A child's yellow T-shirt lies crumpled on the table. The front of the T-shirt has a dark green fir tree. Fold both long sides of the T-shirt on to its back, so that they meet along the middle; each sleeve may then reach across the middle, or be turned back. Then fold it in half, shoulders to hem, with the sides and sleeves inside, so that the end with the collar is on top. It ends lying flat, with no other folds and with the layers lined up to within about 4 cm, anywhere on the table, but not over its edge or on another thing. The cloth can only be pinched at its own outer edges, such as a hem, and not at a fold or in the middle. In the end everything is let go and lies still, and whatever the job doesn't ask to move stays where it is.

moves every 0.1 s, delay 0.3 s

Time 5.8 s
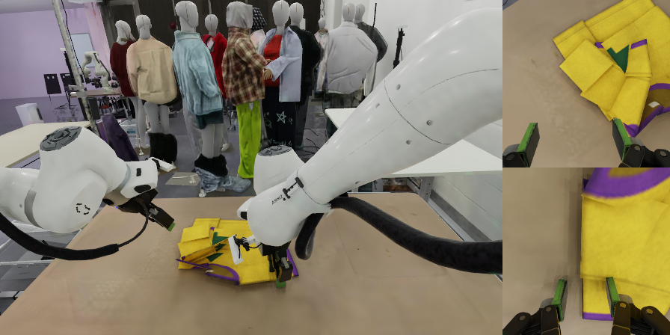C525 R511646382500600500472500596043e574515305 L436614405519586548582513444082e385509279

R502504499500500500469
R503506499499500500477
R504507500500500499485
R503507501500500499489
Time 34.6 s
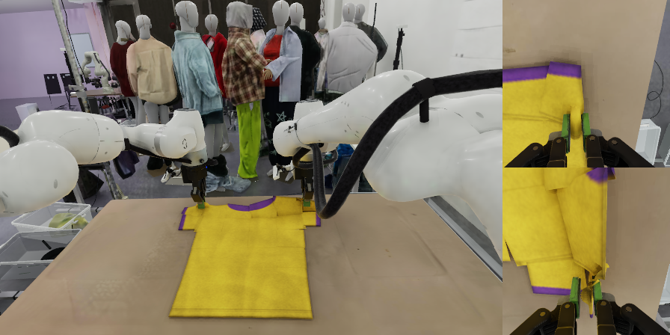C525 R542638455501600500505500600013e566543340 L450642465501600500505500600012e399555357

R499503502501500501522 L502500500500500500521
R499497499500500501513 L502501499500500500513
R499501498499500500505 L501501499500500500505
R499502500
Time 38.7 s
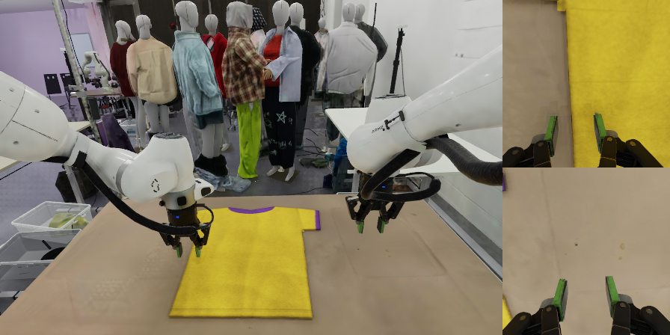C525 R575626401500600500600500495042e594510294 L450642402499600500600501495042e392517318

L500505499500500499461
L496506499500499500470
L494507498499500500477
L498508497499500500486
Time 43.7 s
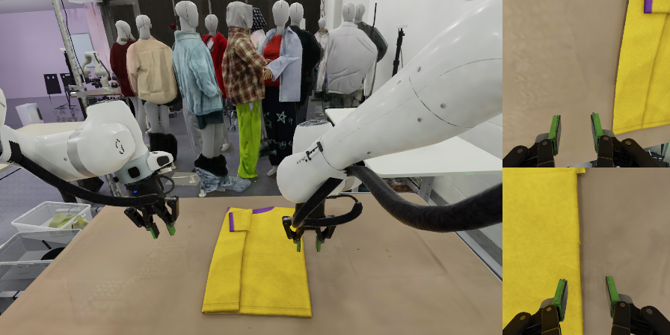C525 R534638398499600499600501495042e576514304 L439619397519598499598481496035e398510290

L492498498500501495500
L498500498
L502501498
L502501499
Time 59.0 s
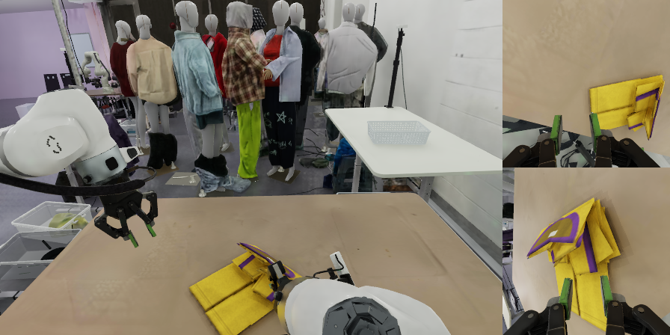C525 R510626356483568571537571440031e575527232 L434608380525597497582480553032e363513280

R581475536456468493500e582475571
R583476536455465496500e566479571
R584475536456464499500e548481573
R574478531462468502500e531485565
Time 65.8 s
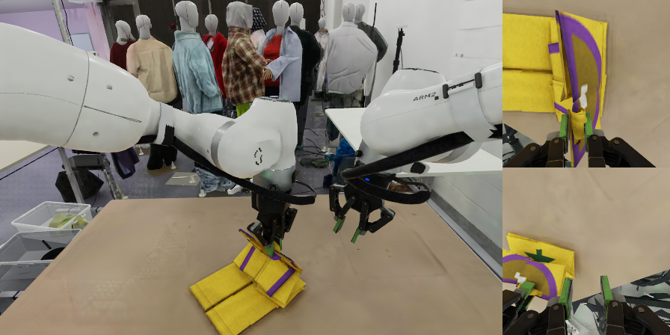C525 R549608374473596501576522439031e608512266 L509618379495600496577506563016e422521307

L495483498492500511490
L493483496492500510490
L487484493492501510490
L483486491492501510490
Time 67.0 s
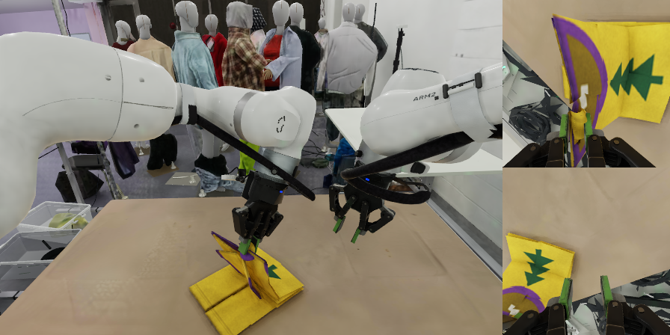C525 R549608374473596501576522439031e608512266 L493611368464589471571546553016e429527312

hold
L499499501
hold
hold
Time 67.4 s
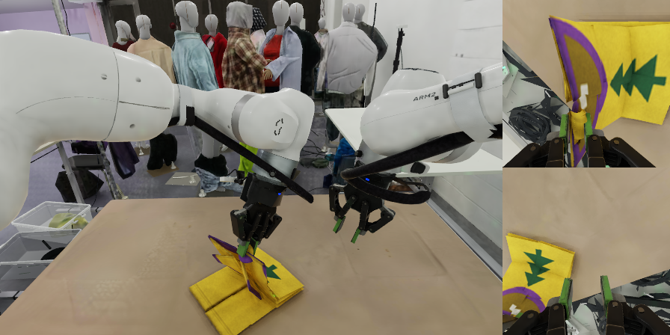C525 R549608374473596501576522439031e608512266 L492611368464589472571545553016e429526312

hold
hold
hold
hold
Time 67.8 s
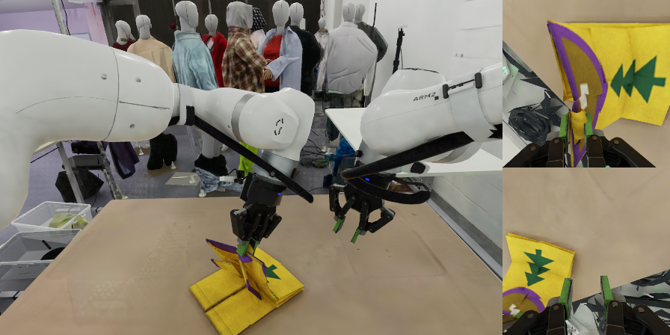C525 R549608374473596501576522439031e608512266 L492611368464589472571545554016e429526312

hold
hold
hold
hold
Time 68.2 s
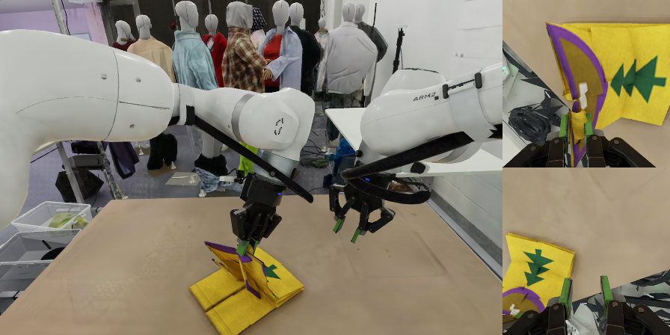C525 R549608374473596501576522439031e608512266 L492611368464589472571545554016e429526312

hold
hold
hold
L493509496
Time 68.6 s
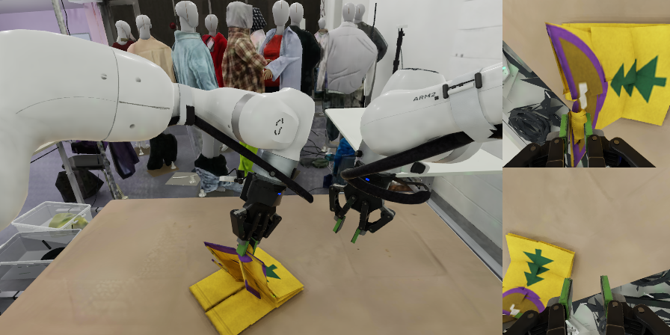C525 R549608374473596501576522439031e608512266 L492611368464589472571545554015e429526312

L486518491500501500490
L482527488503502496490
L482528489506502493490
L484522490507501490490
L487519492507500490490
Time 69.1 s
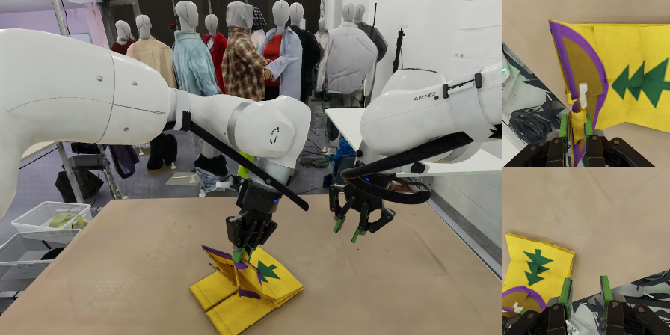C525 R549608374473596501576522439031e608512266 L489615366464589473571545553015e426524310

L491514495508501489490
L492512495508501489490
L493509495508500489490
L493509495508500490490
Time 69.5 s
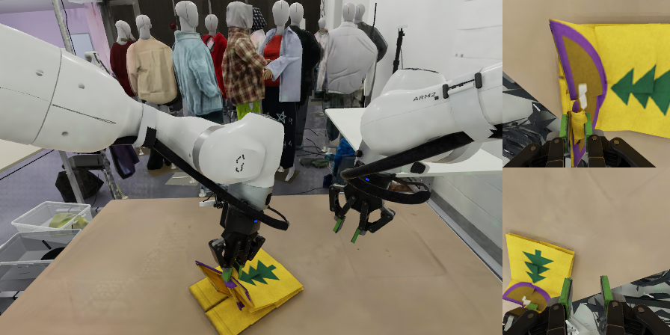C525 R549608374473596501576522439031e608512266 L484624363476595482577530556015e414516303

L494508495508501490490
L494507495508501489490
L493506496508500489490
L493506496508500490490
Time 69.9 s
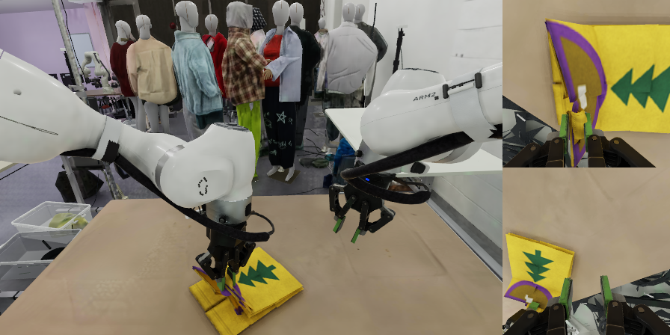C525 R549608374473596501576522439031e608512266 L481627361490599493581512558015e402512297

L494506496508500490490
L495506497508500490490
L494506497508500489490
L495506497508500490490
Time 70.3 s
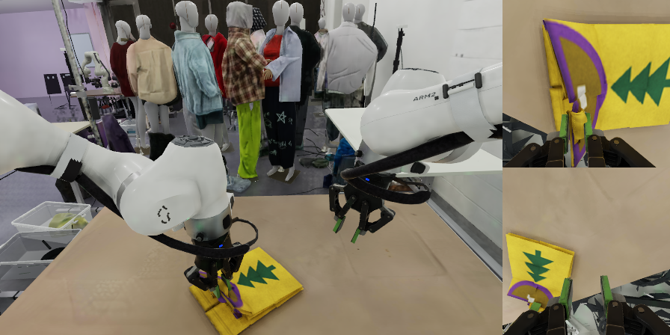C525 R549608374473596501576522439031e608512266 L479629360505600504582493557015e392510292

L495506497508500490490
L496506497508500490490
L496507497508500490490
L496507497507500490490
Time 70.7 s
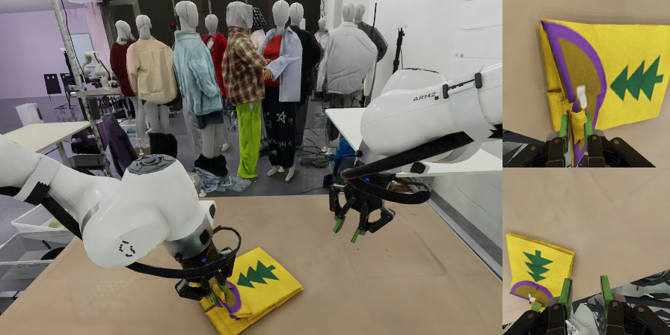C525 R549608374473596501576522439031e608512266 L477632359520597515579475555015e385509289

L497506498507500491490
L497505498507500491490
L497506498507500491490
L497507498507500491490
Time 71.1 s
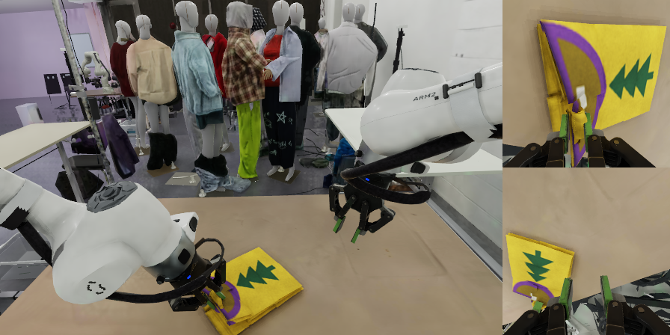C525 R549608374473596501576522439031e608512266 L476634358531592524575460552015e382509287

L497507499506500492490
L498505499505500493490
L499503500503500496490
L499501500
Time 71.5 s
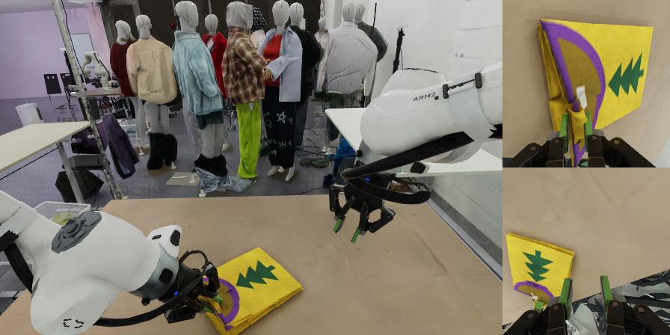C525 R549608374473596501576522439031e608512266 L475636357544583534569445547015e386509287

hold
hold
hold
hold
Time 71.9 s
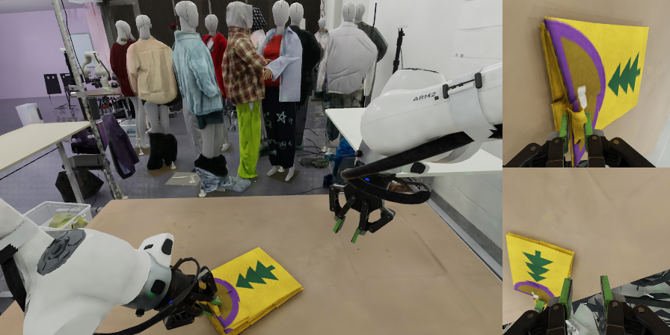C525 R549608374473596501576522439031e608512266 L475637357548580536566440545015e390509289

hold
hold
L499502499499500501521
L499504499498500502521
L500502499499500502521
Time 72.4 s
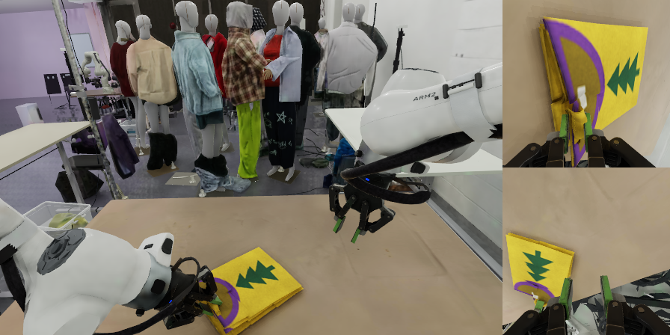C525 R549608374473596501576522439031e608512266 L475637357548580537566440545015e390509289

L501500500500500500513
L500500500500500500505
hold
hold
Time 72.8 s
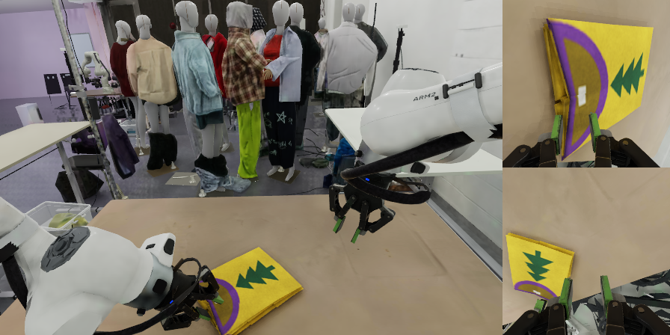C525 R549608374473596501576522439031e608512266 L475638357546581535567442546034e390509289

hold
hold
hold
hold
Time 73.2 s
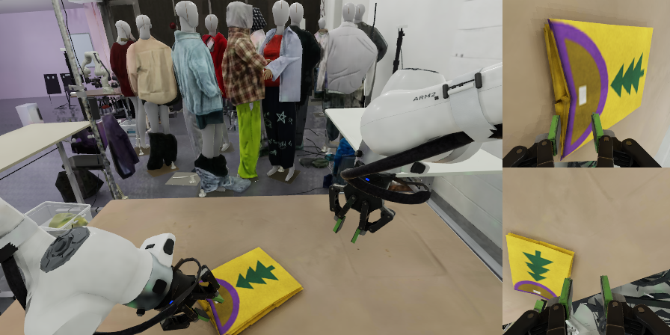C525 R549608374473596501576522439031e608512266 L474638357546581536567442546036e390509289

hold
L493496493497500503500
L485492487494500507500
L481479490492500510500
L482473496491500512500
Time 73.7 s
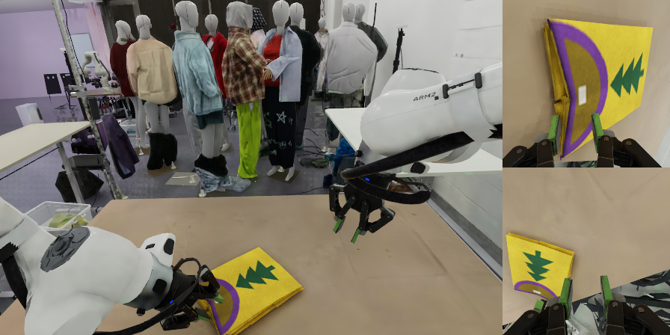C525 R549608374473596501576522439031e608512266 L474638356546582535568443546036e387510288

L484467504489501514500
L485462509488501516500
L476462518488502511500
L468466525489503507500
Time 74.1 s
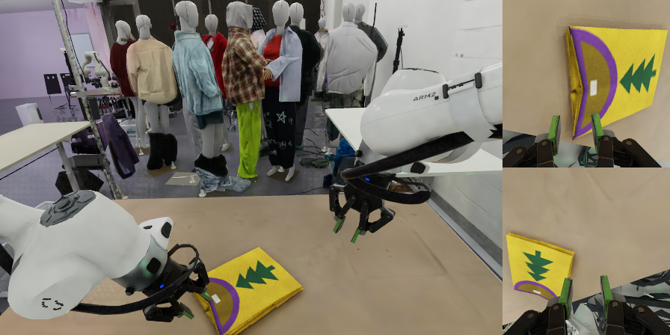C525 R549608374473596501576522439031e608512266 L467630354533591525575459552036e369511280

L458476532491504500500
L457480533493503497500
L461484531494503495500
L464485528494503496500
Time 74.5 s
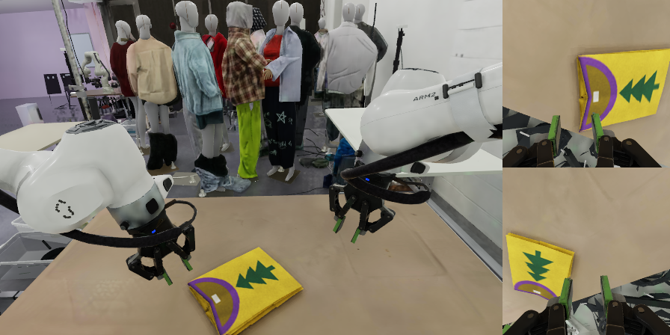C525 R549608374473596501576522439031e608512266 L455616363520598509581479555036e360514280

L476487521496502497500
L483491515497502498500
L495498505
Le505498499
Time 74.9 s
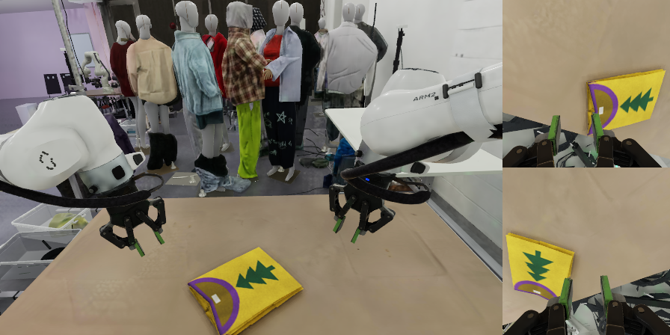C525 R549608374473596501576522439031e608512266 L439609376525597501582479554036e355516280

L503500498e504498497
L502500499
hold
hold
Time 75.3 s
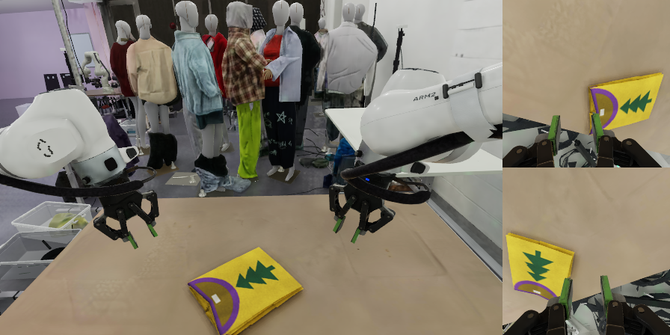C525 R549608374473596501576522439031e608512266 L436608378526597498582479553036e355516281

hold
hold
hold
hold
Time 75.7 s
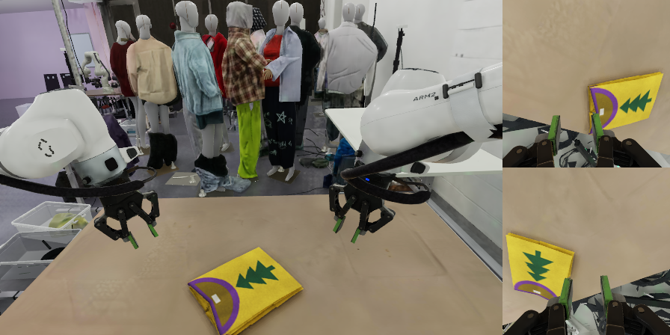C525 R549608374473596501576522439031e608512266 L436608378526597498582479553036e356516281

hold
hold
hold
hold
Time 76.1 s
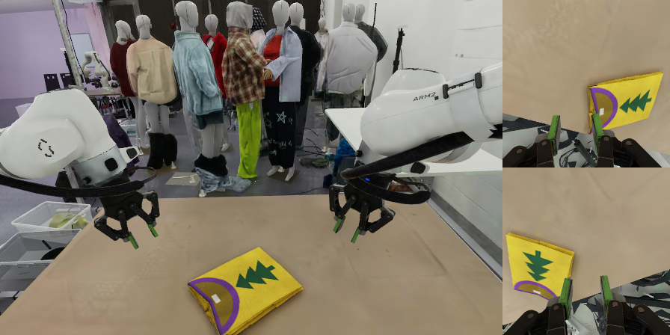C525 R549608374473596501576522439031e608512266 L436608378526597498582479553036e356515281

hold
hold
hold
hold
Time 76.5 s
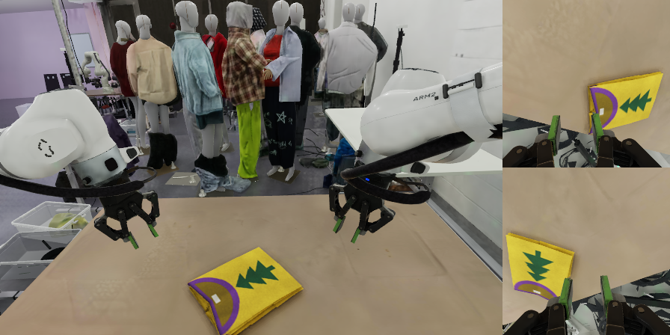C525 R549608374473596501576522439031e608512266 L436608378526597498582479553036e356515281

hold
hold
hold
hold
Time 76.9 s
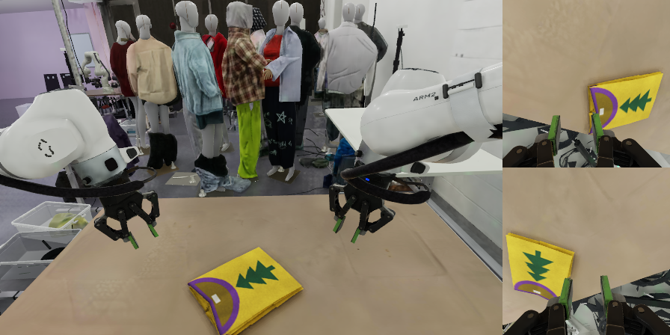C525 R549608374473596501576522439031e608512266 L436608378526597498582479553036e356515281

done
